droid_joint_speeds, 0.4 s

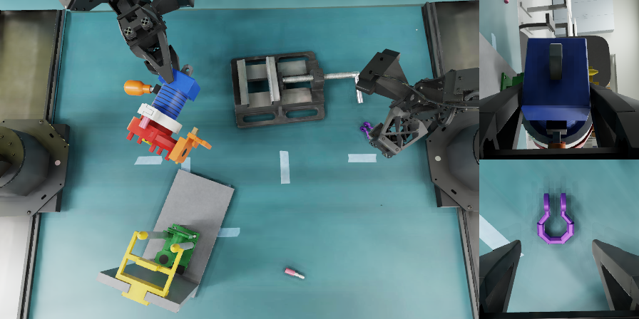R joints -17 -19 61 -3 43 26, 63 -278 41, 7 8 -99, 76 -65 0, 55. L joints 52 25 23 -71 101 57, 119 125 158, -86 -51 -7, -12 7 99, 46. Camera -142 2 673, 23 2 -97, -1 -100 -2

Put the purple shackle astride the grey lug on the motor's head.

[0.00, 0.12, 0.04, -0.01, -0.16, 0.01, 0.28, 0.00, 0.00, 0.00, 0.00, 0.00, 0.00, 0.58]
